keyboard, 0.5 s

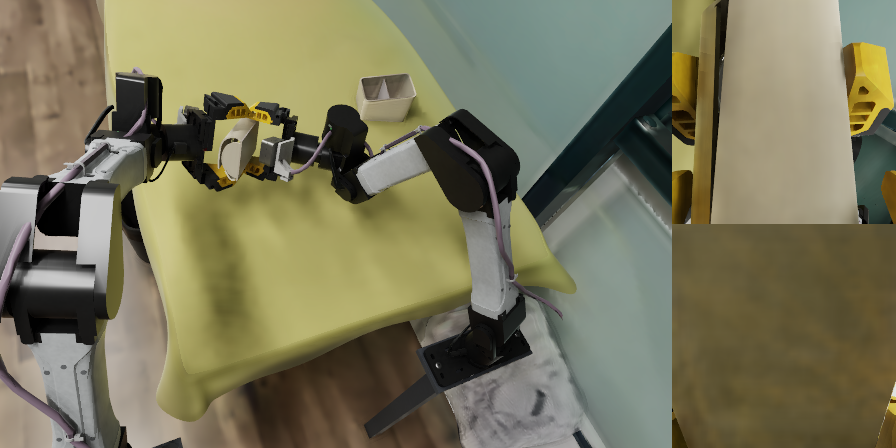R -45 646 606, -99 3 12, 4 -87 50, 74. L -47 612 561, 86 28 42, 7 -89 46, 94. Camera 780, 16 82 55, 98 -19 0

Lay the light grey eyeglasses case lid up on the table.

R> x5
